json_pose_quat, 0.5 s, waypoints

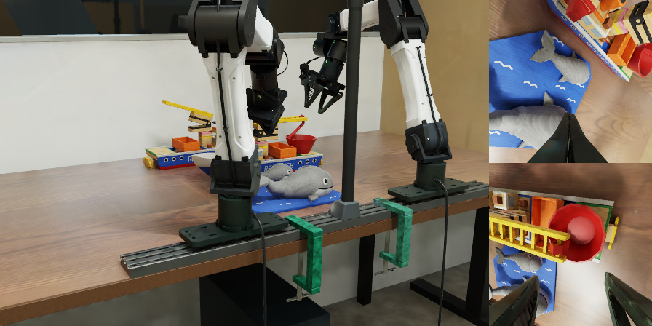R 402 -215 181, 13 36 -92, 13 -93 -35, 56. L 240 35 161, 45 -35 -82, 43 -72 54, 0. Camera -784 651 379, 86 -46 -24, -47 -88 0
{"right": {"position": [0.402, -0.215, 0.181], "rotation": [0.182, -0.979, -0.053, -0.074], "gripper": 0.056}, "left": {"position": [0.240, 0.035, 0.161], "rotation": [0.245, 0.912, 0.281, 0.170], "gripper": 0.000}}

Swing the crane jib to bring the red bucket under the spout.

{"right": {"position": [0.412, -0.194, 0.196], "rotation": [0.188, -0.941, -0.259, -0.112]}, "left": {"position": [0.194, 0.090, 0.165], "rotation": [0.219, 0.861, 0.449, 0.095]}}
